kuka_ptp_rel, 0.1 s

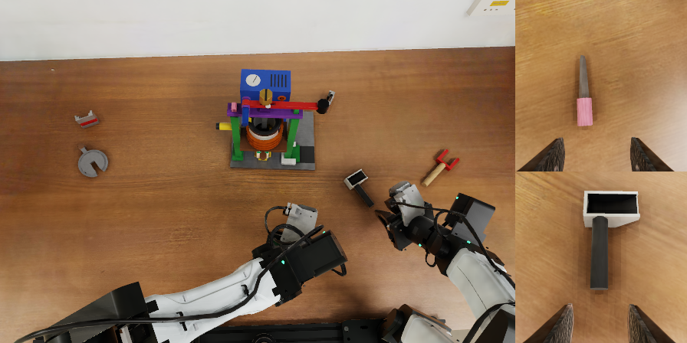R joints -30 73 21 -10 -38 -48, 260 -274 50, 61 35 -71, 49 -87 0, 34. L joints -67 97 54 -25 -20 -46, 194 -56 61, 45 -19 -87, -30 -95 5, 45. Camera 70 30 787, 37 -2 -93, -3 -100 1

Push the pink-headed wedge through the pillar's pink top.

R: GRIP(34.6)
L: PTP_REL {A1 0.02, A2 0.10, A3 0.01, A4 0.01, A5 -0.03, A6 -0.01}
L: GRIP(45.5)
